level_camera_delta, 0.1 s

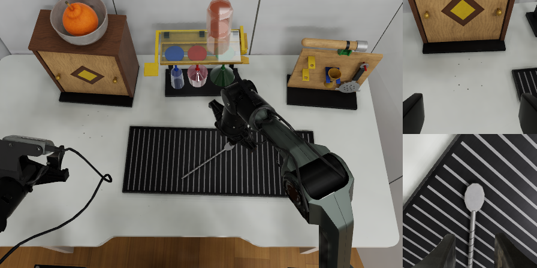R 75 907 375, -3 100 -1, 62 1 -79, 28. L -340 743 278, 11 57 81, 99 1 -14, 69. Camera 1001, 0 92 39, 100 0 0

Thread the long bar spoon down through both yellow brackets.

R486511491497507502499 L500500500500500500501
